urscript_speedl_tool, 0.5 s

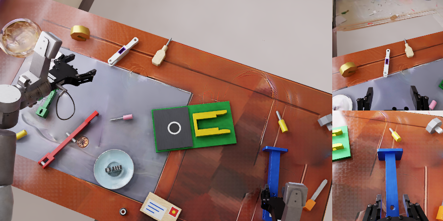R 305 1042 103, 11 67 73, 99 0 -15, 40. L -230 913 427, 50 58 64, 80 -3 -60, 70. Camera 1093, 0 95 31, 100 0 0

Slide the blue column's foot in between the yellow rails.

speedl(in_tool([0.004, 0.000, 0.061, 0.01, 0.01, -0.01]), a=5) # right
rq_move(111) # right
speedl(in_tool([0.000, 0.000, 0.000, 0.00, 0.00, 0.00]), a=5) # left
rq_move(0) # left
